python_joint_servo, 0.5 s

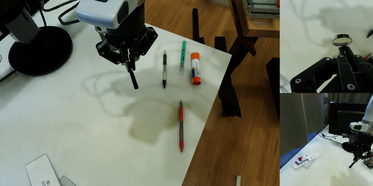R joints 27 42 25 -97 -14 140 -62, 531 -443 138, 12 5 -99, -46 89 -1, 9. Camera 811 -398 544, -46 -4 -89, -8 100 0
arm.servo_j([0.464, 0.734, 0.434, -1.689, -0.240, 2.435, -1.079])
arm.gripper.move(0.009)

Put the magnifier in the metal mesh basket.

arm.servo_j([0.606, 0.648, 0.273, -1.649, -0.401, 2.179, -0.869])
arm.gripper.move(0.000)
